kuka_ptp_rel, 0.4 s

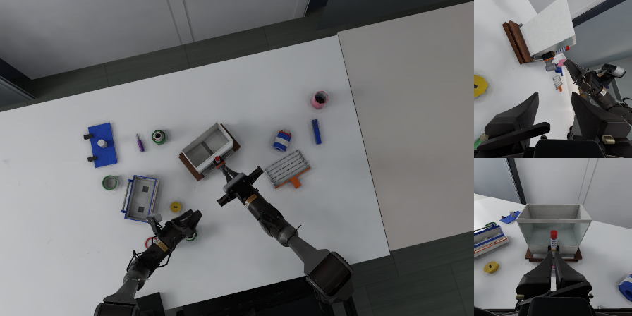R joints 36 99 -44 10 -25 -6, 403 -65 131, 80 40 -45, 45 -89 -1, 5. L joints -20 100 -23 43 -61 -84, 299 64 115, 54 -79 -29, -17 -44 88, 60. Camera 237 -64 1499, 15 -3 -99, -22 -98 0

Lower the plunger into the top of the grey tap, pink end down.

R: PTP_REL {A1 -0.13, A2 0.88, A3 0.19, A4 -0.84, A5 -1.02, A6 0.66}
R: GRIP(1.0)
L: GRIP(60.2)
